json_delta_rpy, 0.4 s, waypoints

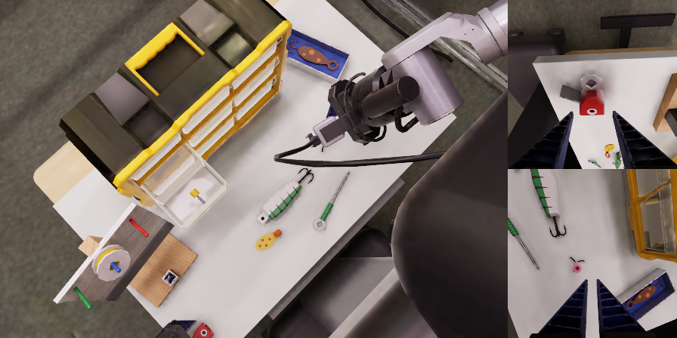R 260 -221 128, 24 24 -94, 96 -19 20, 14. L 145 265 39, 0 -29 -96, 100 -3 1, 54. Camera 178 82 1016, 14 -14 -98, -71 -71 0

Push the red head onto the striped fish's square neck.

{"right": {"position": {"x": 0.0, "y": 0.1, "z": -0.1}, "rotation": {"roll": -0.1, "pitch": 0.0, "yaw": 0.0}}, "left": {"position": {"x": -1.2, "y": -6.3, "z": -21.7}, "rotation": {"roll": 0.3, "pitch": 0.0, "yaw": -0.2}, "grip": 0.53}}
